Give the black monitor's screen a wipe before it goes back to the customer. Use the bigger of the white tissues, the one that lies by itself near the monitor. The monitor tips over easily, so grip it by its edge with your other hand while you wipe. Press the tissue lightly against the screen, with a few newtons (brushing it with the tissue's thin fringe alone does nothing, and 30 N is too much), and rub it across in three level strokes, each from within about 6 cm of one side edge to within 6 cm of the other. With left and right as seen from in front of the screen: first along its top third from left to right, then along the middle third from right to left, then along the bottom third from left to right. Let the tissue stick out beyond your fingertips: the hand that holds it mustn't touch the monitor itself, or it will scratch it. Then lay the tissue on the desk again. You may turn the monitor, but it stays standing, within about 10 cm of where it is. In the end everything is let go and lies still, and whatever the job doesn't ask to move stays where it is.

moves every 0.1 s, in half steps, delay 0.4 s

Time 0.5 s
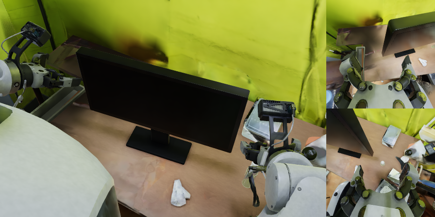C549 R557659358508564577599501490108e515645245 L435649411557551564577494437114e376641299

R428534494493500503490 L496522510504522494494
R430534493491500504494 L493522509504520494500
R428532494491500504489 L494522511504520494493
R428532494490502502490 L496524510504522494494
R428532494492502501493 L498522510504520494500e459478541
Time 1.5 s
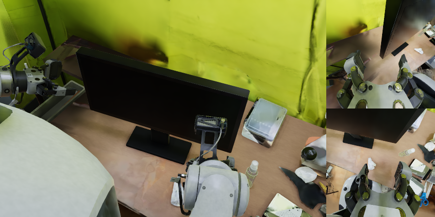C549 R525675355510575566599500485076e498644239 L435659414584537540545492411096e363635313

R469554494496498502500 L492528508504520498500
R480552493 L493532503502520499494
R488552498 L502524504502522495494e489440583
R489554494 L492526508504520500500
R491534495 L496520506503514501500
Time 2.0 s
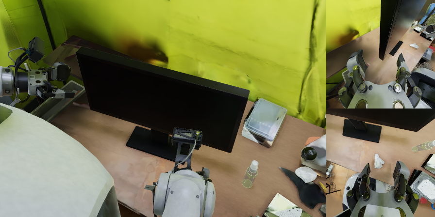C549 R514689354509578561599501484070e494643237 L435665416593530523525494403087e357626328

R494528496 L502514504502512499494e519474546
R496528500 L503510503504514498494
R497528497 L502512504502514499500
R499520498 L505508502501510497500
R500516500 L505508502502508499500
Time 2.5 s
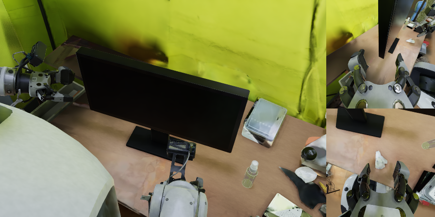C549 R512699354509578561599501484070e494643237 L436669417597524507508497400078e358617343

R501514502 L503506503502508499500
R501510502 L503504503
L507502501502508499500
L513502499503514497500e568486538
L513502501503512497500e584488538
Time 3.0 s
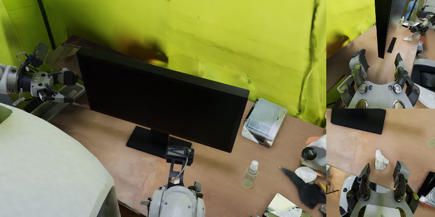C549 R512703353509579561599501485070e494643237 L437670417598522500500498400076e366614351

L507506501502506504500
L501506502
Le507500501
hold
hold
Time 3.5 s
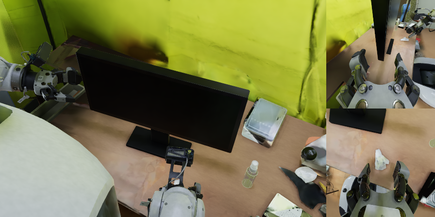C549 R512704353509579561599501484070e494643237 L439671417598520493493500400076e376612357

hold
hold
R500516506 L519500499
R500530511 L535500496
R498534512 L536498493
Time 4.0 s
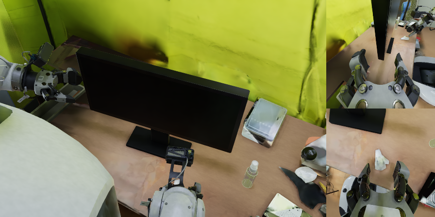C549 R512704353509579561599501484070e494643238 L439671417598521493493500400076e377612357

R498526510 L526498495
R499520507 L521498498
R499516507 L517498499
R499514507 L514500498e509496505
R498508505 L512500497
R498510501 L508504494
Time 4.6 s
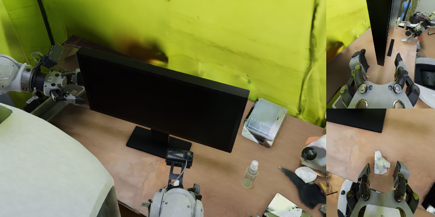C549 R512710356509579561599501484070e495644240 L447671416598521492492500400076e376613356

R498512501 L509500501
R499514498 L513500501
R500508500 L509498501
R500504500498502501494 L504498500501500497494
R500502500498502501494 L501498502501500497494
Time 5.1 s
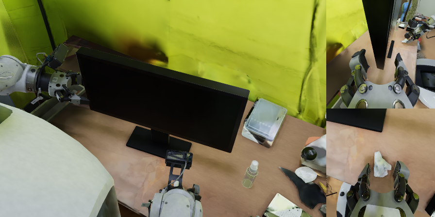C549 R512713357509579561599501484070e495644242 L449671415597521492492499400076e376612357

R497502499500500500487 L501502502500500500487
R497502499500500500487 L502500499501500502487
R497504497498500501487 L502500499501500502487
R497504497498500501487 L498498501499500498487e502494506
R497504497498500501487 L498500501500500500487e505494507
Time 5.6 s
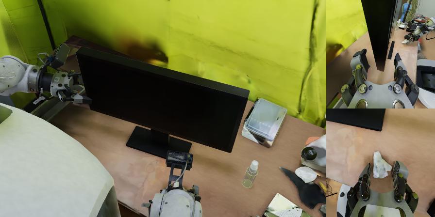C549 R512714357510579561599501483061e495644242 L451671416598520493493500400068e377612357

R497504497498500501487 L501506497500502504487
R496504495498498501487 L500498500500500500487
R496504495500498500487 L499500503499500498487
R498504496500500500487 L498500501500500500487
R498504496498500501487 L502502499501500502487e496498500
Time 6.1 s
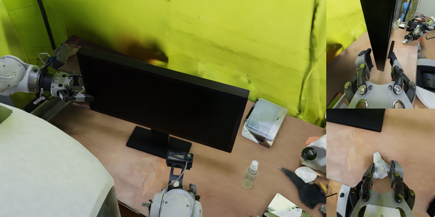C549 R512714357510579561599500483039e495644242 L451671415598521492492500400045e377612357

R498504496498500501494 L502502499500500500487
R498504496498500501494 L502502499500500500494
R498504496498500501494 L502500499500500500494
R498504496498500501504 L501500497500500500494
R498504496 L501502497500500500504
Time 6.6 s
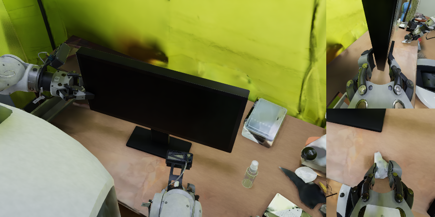C549 R512714357510578561599501483032e495644242 L450671416598520493492500400035e377612357

R498504496
R498504496
R498504496
R498480496500500500500 L501500497
R497454497503498501500 L500498494
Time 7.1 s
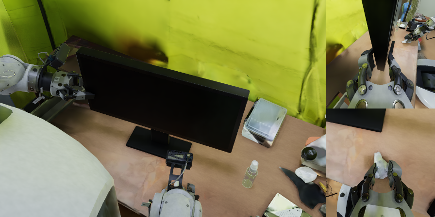C549 R512714357509579560599501483032e494644242 L450671416598520493493500400035e375612357

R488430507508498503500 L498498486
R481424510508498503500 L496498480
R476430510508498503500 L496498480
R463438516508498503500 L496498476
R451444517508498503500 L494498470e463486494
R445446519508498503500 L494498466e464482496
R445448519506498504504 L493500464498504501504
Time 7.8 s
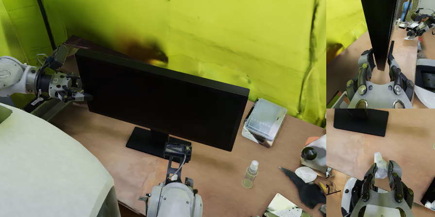C549 R509701357507578563599504485032e493643240 L449671414598521493493500400034e371611356

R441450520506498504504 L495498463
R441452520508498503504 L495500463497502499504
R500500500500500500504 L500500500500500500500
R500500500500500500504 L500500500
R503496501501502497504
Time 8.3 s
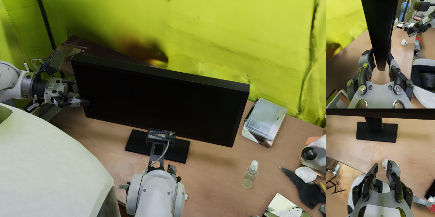C549 R494689361503575566599508487022e488642240 L447670407598521493493500400032e363609354

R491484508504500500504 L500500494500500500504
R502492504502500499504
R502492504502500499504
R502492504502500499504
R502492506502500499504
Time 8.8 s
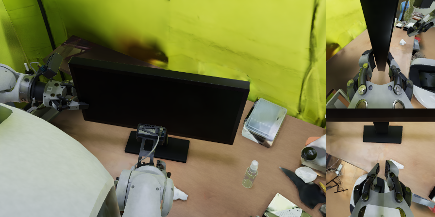C549 R492689361503575566599508487013e486642240 L447671406598521493493501400032e361608353

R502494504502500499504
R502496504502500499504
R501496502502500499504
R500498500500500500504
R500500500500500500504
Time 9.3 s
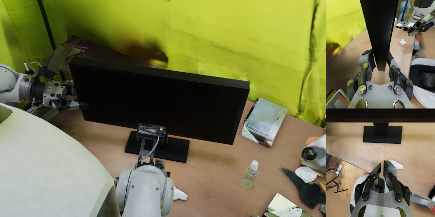C549 R493688361503575566599508487004e486642240 L447671406598521494493501400032e360608353

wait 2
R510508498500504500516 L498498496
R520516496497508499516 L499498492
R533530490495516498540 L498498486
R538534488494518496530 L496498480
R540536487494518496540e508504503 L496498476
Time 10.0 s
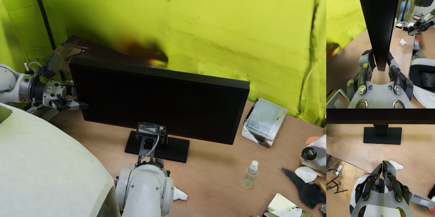C549 R494688362504575567599507486009e486642240 L447671405598521493493501400032e359608352

R542538487494520496533e510504504 L497500473
R544540490493520494540 L497500473e484486498
R540540492493520494536 L499500472e487486499
R525542498497512497526 L500502478
R514544503500504500512 L501502487
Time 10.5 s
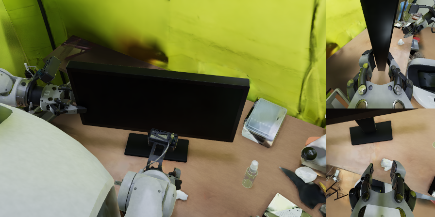C549 R502695359516577562596504471066e486642241 L446670401598521494494501400031e356607351

R510540502e521508509 L501502491
R509532501e523508508 L501502493
R507524501 L501502493
R503520501 L502502495
R504516500 L502504495
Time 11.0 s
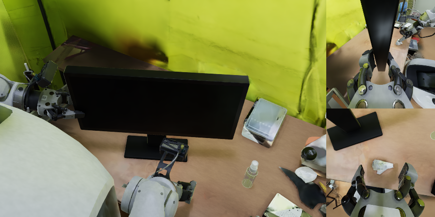C549 R508706359523578558593501462105e487643244 L446670397598521494494501400030e353605350

R504516500 L502504495
R504516500 L502504495
R504516500 L502504495
R504514500 L502504495
R504508500 L502504495e505494507
